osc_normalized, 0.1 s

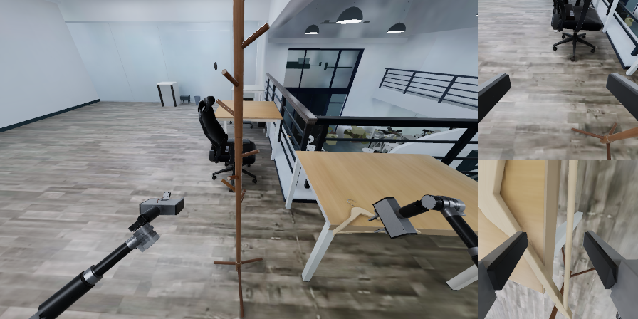R 640 -660 816, 35 2 -94, -94 -5 -35, 47. L 717 332 908, 87 0 -50, -1 -100 -1, 81. Base. Head 0 32. Camera 136 -1 1519, 84 1 -54, 1 -100 0

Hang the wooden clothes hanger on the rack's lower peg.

[-0.012, -0.005, -0.093, 0.002, 0.008, 0.001, -0.10, 0.000, 0.000, 0.000, 0.000, 0.000, 0.000, -1.00, 0.000, 0.000, 0.000, 0.000, 0.000]
